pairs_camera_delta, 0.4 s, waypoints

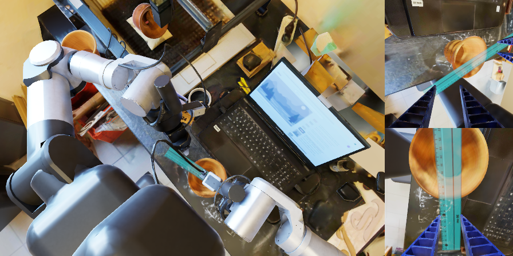R 122 208 812, -9 12 99, 56 -81 15, 35. L -28 63 791, 29 53 79, 52 60 -60, 43. Camera 981, 0 -17 -99

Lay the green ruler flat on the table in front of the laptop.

R: position x=+2 y=-1 z=-5 rotation rx=+0.6 ry=+0.2 rz=-0.2 grip=-35 | L: position x=+0 y=+0 z=+0 rotation rx=+0.0 ry=+0.2 rz=+0.4 grip=+1
